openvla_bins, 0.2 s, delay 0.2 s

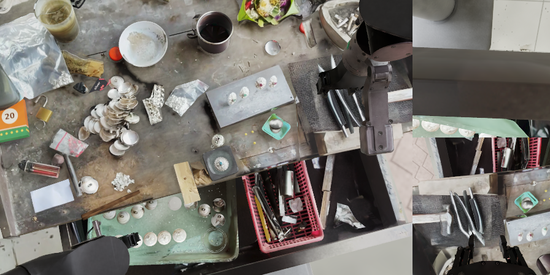R 231 -84 897, 0 24 97, -99 10 -3, 40. L -183 219 1067, -3 9 100, -95 31 -6, 27. Camera 1116, 0 -24 -97

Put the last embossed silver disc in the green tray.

128 128 128 128 128 128 146 127 127 127 128 127 128 0
